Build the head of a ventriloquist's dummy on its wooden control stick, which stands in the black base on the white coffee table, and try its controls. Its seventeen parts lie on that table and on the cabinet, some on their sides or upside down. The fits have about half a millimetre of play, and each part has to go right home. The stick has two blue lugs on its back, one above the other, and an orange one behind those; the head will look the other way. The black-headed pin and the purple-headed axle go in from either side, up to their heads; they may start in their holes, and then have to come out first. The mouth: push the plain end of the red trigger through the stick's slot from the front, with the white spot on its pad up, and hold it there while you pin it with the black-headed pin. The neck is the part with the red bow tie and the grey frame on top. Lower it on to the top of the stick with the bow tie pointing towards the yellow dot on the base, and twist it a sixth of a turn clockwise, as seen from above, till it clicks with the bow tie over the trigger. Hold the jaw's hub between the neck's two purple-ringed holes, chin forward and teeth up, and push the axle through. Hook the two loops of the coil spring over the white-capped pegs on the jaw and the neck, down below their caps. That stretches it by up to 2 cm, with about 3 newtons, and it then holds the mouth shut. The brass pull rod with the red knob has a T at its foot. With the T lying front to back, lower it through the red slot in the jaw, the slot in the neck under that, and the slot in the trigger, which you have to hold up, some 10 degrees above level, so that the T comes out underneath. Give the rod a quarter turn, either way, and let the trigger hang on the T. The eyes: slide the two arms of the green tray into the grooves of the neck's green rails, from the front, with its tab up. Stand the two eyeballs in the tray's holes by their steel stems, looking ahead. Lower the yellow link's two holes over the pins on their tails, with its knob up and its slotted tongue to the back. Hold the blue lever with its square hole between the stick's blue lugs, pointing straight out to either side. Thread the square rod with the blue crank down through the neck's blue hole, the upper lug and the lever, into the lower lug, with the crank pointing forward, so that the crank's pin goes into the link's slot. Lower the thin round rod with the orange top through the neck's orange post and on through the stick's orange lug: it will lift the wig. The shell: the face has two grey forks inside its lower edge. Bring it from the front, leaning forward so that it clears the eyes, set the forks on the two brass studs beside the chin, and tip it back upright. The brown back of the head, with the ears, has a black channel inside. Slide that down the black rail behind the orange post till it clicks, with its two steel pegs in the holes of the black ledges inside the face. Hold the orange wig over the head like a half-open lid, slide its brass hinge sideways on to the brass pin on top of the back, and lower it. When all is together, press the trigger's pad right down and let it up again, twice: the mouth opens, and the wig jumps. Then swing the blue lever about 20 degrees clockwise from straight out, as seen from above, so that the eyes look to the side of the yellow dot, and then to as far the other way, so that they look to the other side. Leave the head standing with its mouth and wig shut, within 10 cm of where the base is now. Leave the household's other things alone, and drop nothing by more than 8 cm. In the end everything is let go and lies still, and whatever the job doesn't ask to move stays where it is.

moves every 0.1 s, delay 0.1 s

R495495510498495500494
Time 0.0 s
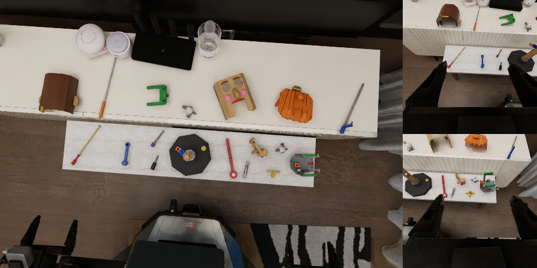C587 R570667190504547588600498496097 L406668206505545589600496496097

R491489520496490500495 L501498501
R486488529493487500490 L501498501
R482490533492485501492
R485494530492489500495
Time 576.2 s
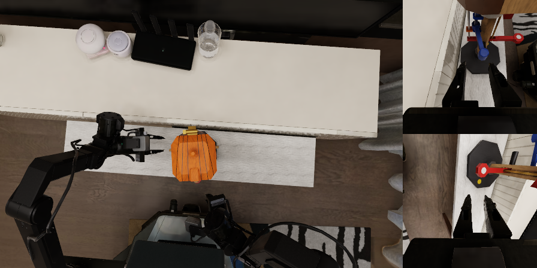C587 R506705211467582546490448585018 L470706254587550502502500400036

R498474509510485502500
R497473510511486502500
R497473511512486502500
R498473510512486501500
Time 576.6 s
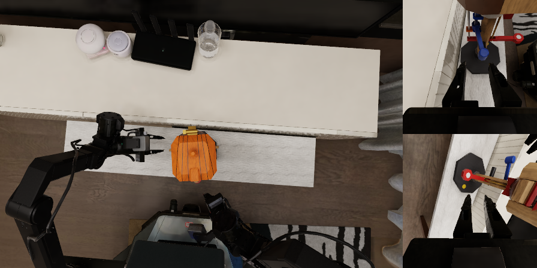C587 R504695214454575548469436570018 L470706254587550502502500400036

R499473510512486500500
R499472511513487500500
R499471511514487501500
R499470512515488501500
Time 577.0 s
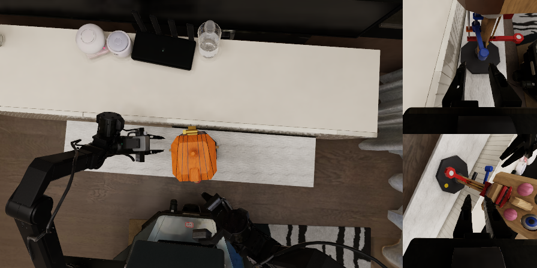C587 R503687217446568549456427553018 L470706254587550502502500400036

R500470512515489500500
R500470511515489500500
R501470511515489500500
R502475510513492500500
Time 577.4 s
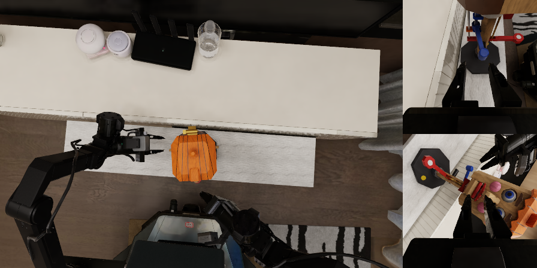C587 R502676220437559551446420526018 L470706254587550502502500400036

R502478509511495501500
R501487505506497501500
R501494503
R501497502
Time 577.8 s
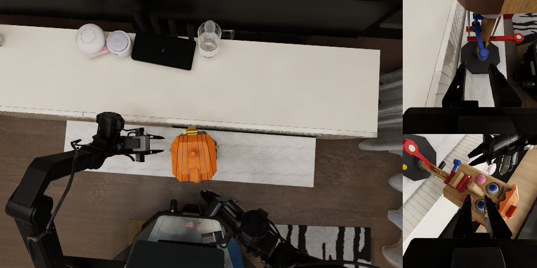C587 R502671223434554553445418516018 L470706254587550502502500400036

hold
hold
hold
hold
hold
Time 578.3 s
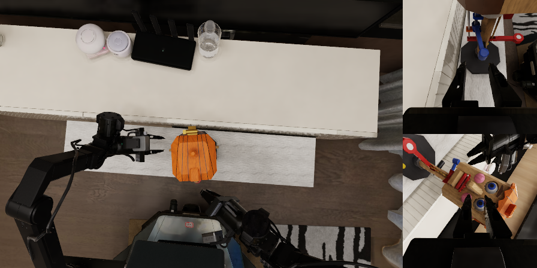C587 R503670223434553553446418515018 L470706254587550502502500400036

hold
L507504495
L512506490500501500500
L514506488
L513507490499501500490
L511506495500500500490
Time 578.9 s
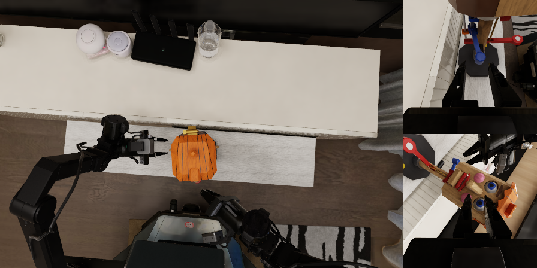C587 R503670223434553553446417515018 L474707251587550502502500400032

L510505495500501500494
L508504496
L507503498
L508503500
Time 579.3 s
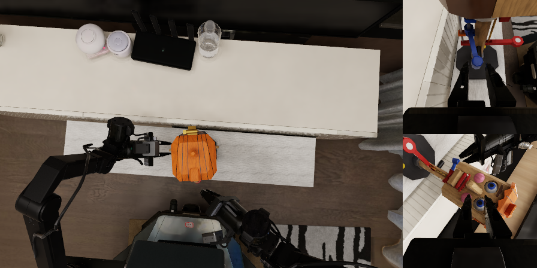C587 R503670223434553553446417515018 L476709250587550501501500400026

L509503500
L509503500
L506502501
L504500501
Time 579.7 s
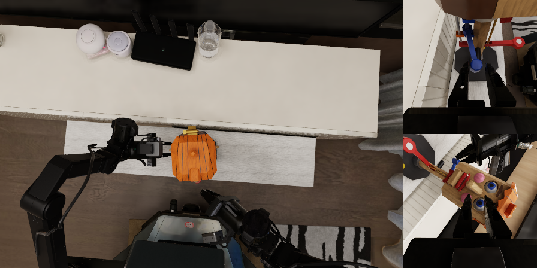C587 R503670223434553553446417515018 L479711249586550500501500400026

L502500501
L502499500
hold
hold
hold
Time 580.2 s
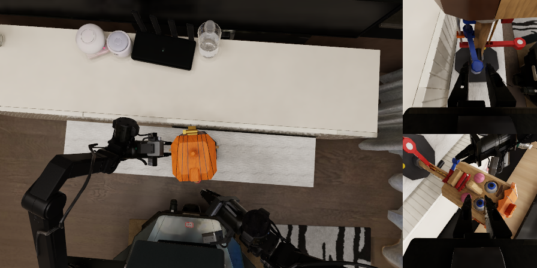C587 R503670223434553553446417515018 L479711250587550500501500400026

L500500503
L499500506501499500500
L499500508
L498501507
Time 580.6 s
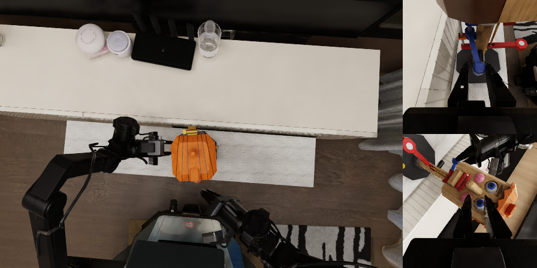C587 R503670223434553553446417515018 L480710251587550501501501400026

L498501509
L497501507
L498501508
L498501508
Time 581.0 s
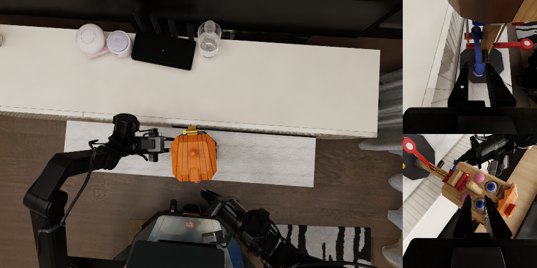C587 R503670223434553553446417515018 L480711254587550502502501400026

L498501507
L499500507
L499500507
L499500507
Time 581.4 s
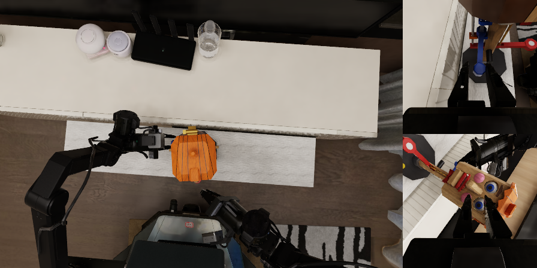C587 R503670223434553553446417515018 L480711256586550502502501400026

L499501507
L500501508
L500501507
L500500507
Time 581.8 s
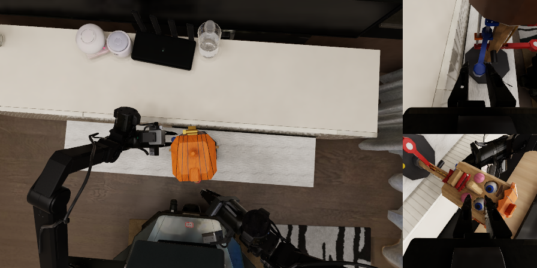C587 R503670223434553553446417515018 L480711259586550502502501400026

L500500507
L500500507
L499501504
L498501502
